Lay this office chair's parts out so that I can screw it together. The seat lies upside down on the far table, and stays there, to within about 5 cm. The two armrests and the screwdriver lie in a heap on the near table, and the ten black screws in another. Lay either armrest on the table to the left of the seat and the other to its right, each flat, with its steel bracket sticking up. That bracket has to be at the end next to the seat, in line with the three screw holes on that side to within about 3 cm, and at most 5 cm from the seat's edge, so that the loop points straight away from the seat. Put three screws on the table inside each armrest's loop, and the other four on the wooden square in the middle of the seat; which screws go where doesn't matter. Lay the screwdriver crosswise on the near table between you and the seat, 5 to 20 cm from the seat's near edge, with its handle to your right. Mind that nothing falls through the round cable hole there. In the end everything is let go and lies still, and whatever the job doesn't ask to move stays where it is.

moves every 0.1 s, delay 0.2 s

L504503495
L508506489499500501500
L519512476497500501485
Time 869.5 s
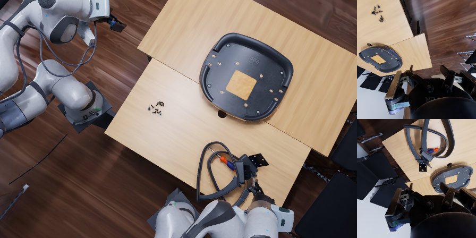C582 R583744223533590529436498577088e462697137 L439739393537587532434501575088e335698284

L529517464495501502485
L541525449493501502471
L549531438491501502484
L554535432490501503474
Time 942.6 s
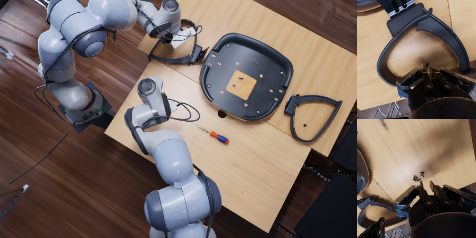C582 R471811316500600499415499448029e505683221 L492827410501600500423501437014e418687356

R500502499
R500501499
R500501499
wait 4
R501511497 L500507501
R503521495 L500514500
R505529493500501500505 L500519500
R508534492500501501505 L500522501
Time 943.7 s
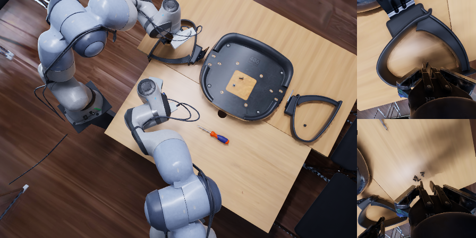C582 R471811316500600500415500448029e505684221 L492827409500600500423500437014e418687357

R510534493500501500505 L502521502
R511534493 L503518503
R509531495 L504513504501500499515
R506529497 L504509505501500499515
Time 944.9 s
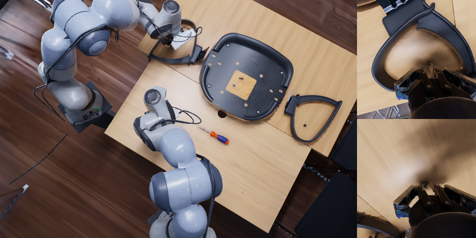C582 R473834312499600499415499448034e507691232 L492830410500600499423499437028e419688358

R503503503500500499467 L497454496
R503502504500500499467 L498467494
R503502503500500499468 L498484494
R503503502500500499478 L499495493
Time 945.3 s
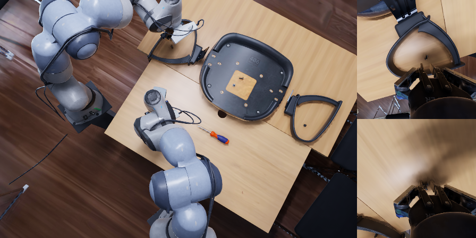C582 R473835312499600499415499448028e507692232 L492815411499600501423500436028e413683353

R503501502500500499478 L499501494
R503498502500500499478 L499502494
R503490502 L499501494
R503482502 L499501494
R503468502 L499501494
R503456500 L499501494
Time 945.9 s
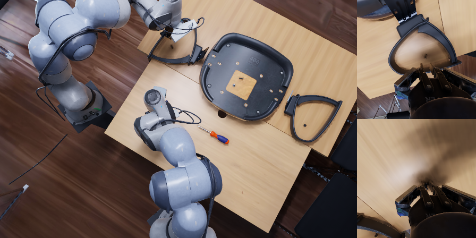C582 R473835313499600500414499448023e507692232 L492811411499600501423500436028e412682351

R503447496 L499501494
R504444494 L499501494
R504450492 L500501494
R505458491 L500500496
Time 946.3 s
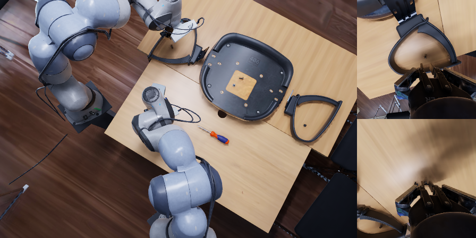C582 R473827315500600501414500449023e507689229 L492812411499600501423500437028e412682351

R504472490 L501499497
R504483490 L501498498
R503490489497499501490 L501498499
R503493489497499501490 L501498499
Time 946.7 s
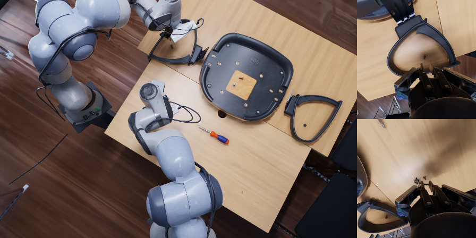C582 R473817316501600502414502449023e506685223 L491812410499600499422499437028e412682351

R502493490497499501490 L501498499
R502492490 L501498499
R502492491 L501498499
R502492491 L501498499
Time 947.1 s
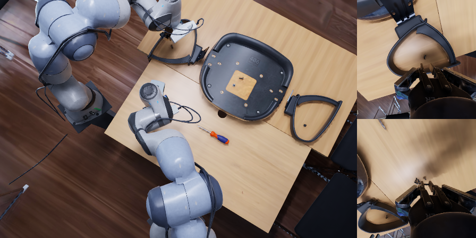C582 R473817315501600501414502449023e506684223 L491812410499600499422499437028e412682351

R502492491
R502492491
R502492491
R502492492
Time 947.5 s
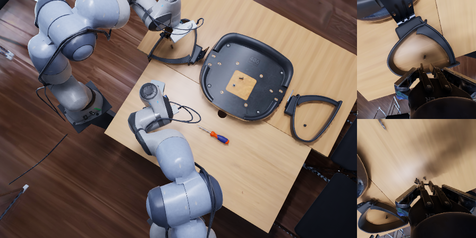C582 R473817315501600501414502449023e506684223 L491812409500600499423499437028e411681351

R502492494
R501495495
R501498497
R500500498
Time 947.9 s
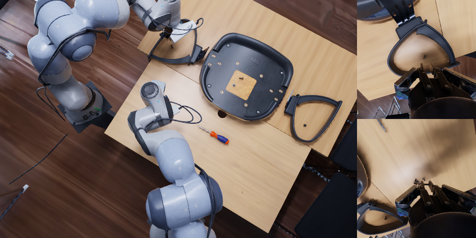C582 R474815314500600499414500448023e506684221 L491812409501600499423500437028e411681351

hold
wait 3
R508500497501502500490
R515499495501504500490
R533496490502507500490
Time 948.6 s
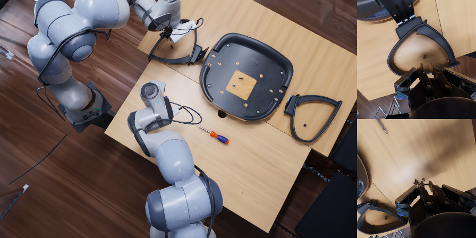C582 R474815313500600499414500448023e506683220 L491812409501600499423500437028e411681351

R548493486503511499490
R568490480504515498490 L499500493
R582488475505518497490 L497500486
R590487472505519497490 L493498468
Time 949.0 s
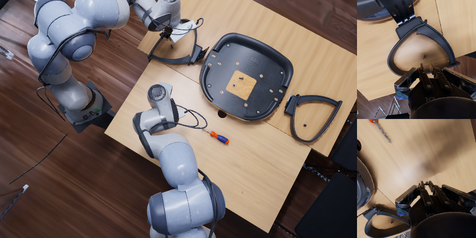C582 R483814310500600498411500455023e508681217 L491812409501600499423500437028e411681351

R593486471506520496490 L489496452
R593488472506521496490 L484493432
R592489474506521497490 L479490417501497500500
R591492477506521497490 L475488408502497500500
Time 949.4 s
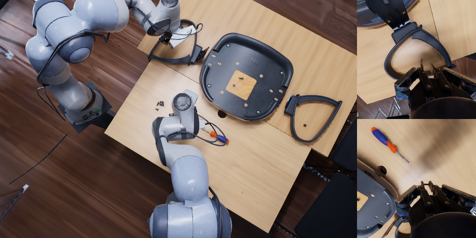C582 R510811303503600501404503474023e510676207 L491813401500600498421499438028e409680348

R591494480507521497490 L472487405502497500500
R592496484507521498490 L471487405502497500500
R593498486507521498490 L471488407502497499500
R594498491506521498490 L472488409502496499500
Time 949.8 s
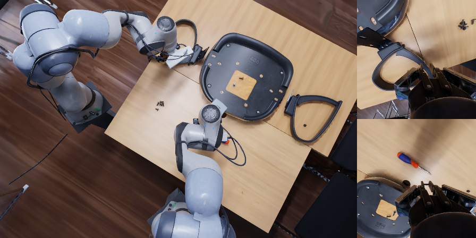C582 R539809295507600504400507497023e513674200 L486811374500600498422499438028e401674336

R595499495506521498490 L473489410502496499500
R596501504506521498490 L474489413502496499500
R599504512506521498490 L476489416502496499500
R601509520506521499490 L478489427502496499500
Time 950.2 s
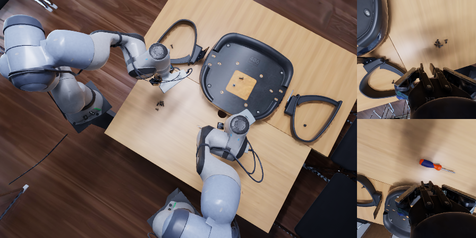C582 R568807288510599508402508519023e518674198 L479809346499600498423498436028e390671325

R603513525506522499490 L481490436502497499500
R605516529506522499490 L484496451501497500500
R607518531506522499490 L487502462501497500500
R607520534506523499490 L491507478501497500500
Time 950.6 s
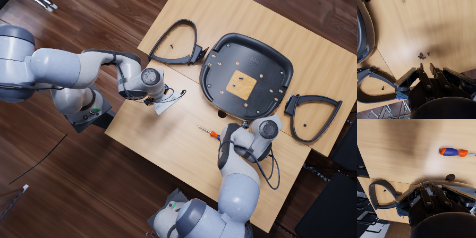C582 R596805288513598512409507540023e527678203 L474808322500600499424500435028e381671317

R607521534506523499490 L495510488
R607523535505523499490 L499508494
R607525536505522500490 L501505495
R605527537505522500490 L503503495
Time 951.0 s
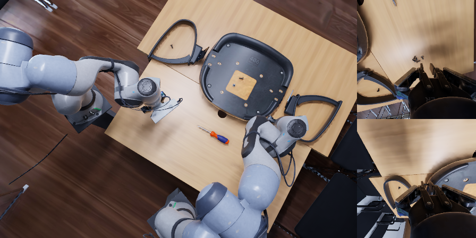C582 R625806294517597516419504559023e540687212 L471810316500600500424500435028e379671316

R604528537505521500490 L503502494
R595532535505519499490 L504502494
R586534533504517499490 L503502494
R565542528502513499490 L503502494
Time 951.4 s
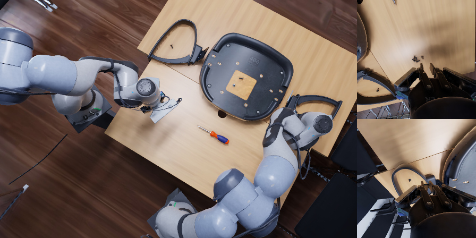C582 R652809300519597518433499575023e554702220 L471810316501600500424501434028e379671316

R547548523501510498490 L503502494
R529545519500506498490 L503502494
R517539514499504498490 L503502494
R510526511499503498490 L503502495
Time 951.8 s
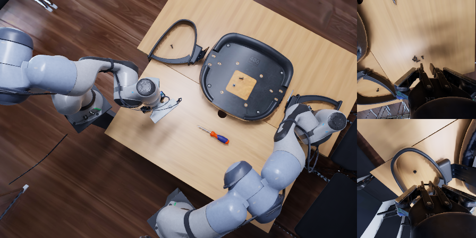C582 R669818305520596519443496582023e564720225 L471810316501600500425501434028e379671316

R508516509499503498490 L503501496
R507510507499502498490 L503500497
R506508506499502498490 L503500498
R505510505499502498490 L503499498
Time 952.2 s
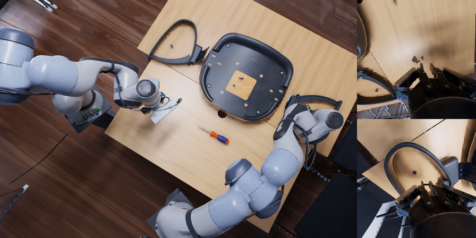C582 R671824307520596520444495582023e567727226 L471811315501600500426501433028e379671316

R504511505498502498490 L503499498
R504512504498502498490 L503499498
R504512504498502498490 L503499498
R504512504498502498490 L503499498
R504512504498502498490 L503499498
R504512504498502498490 L503499498
R504511505 L502499499
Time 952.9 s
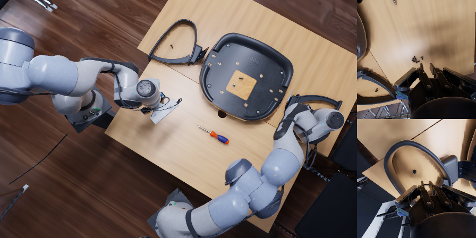C582 R672824307521596520444495583023e567728226 L471811315501600500426501433028e379671316

R503508505
R503505504
R503501502
R503499500
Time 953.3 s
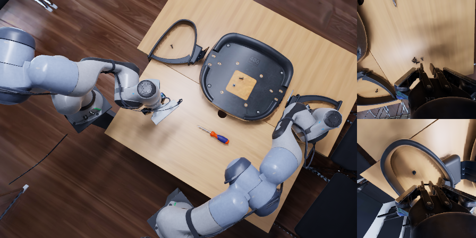C582 R672826308521596519445496583023e567730227 L472811314501600500426501433028e380671316

R502499499
hold
hold
hold
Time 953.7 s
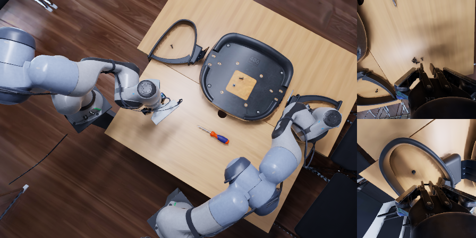C582 R672826309522596519445496583023e567731228 L472811314501600500426501433028e380671316

hold
L500509501
L501519501
R501506500 L502528501
R501513499 L504535501
R501518499 L504539502
R503519500 L503539503
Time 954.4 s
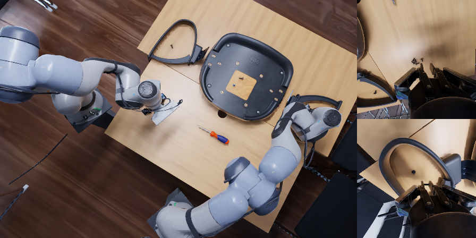C582 R672827309522596518445497584023e567731228 L472814314501600500426500433028e384671317

R504516501 L503537503
R504512501 L503533502
R504506501501500499514 L503528501
R504503501501500499514 L503525501
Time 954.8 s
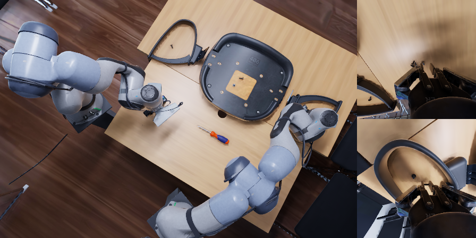C582 R672832308521596518445497584023e567734228 L472825314500600500426500433028e397673322

R504500501501500499514 L504520501
R504499501501500499507 L504517502
R504494501 L504513503
R503488500 L504510503
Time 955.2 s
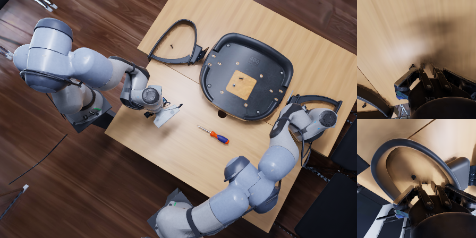C582 R672834308522596518445497584037e567735229 L472832314499600501426500433028e406675326

R499474500 L503507502
R494461499 L503505501
R477446499499500501500 L502504500499501499472
R459437498498500502500 L501504499499501499472
